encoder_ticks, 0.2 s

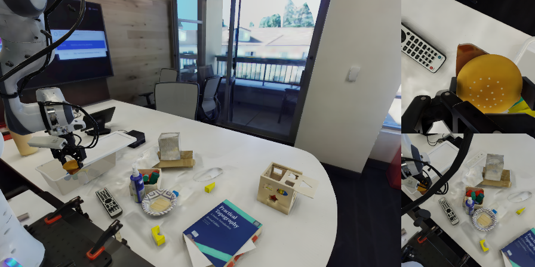R joints 19 26 20 -140 -29 162 42, 333 327 164, -1 -1 -100, -36 93 0, 75. Camera -12 -520 669, 78 44 -43, 49 -87 0
2266,2349,2277,456,1722,3893,2530,75

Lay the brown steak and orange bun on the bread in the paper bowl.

2190,2262,2306,352,1731,3927,2445,36
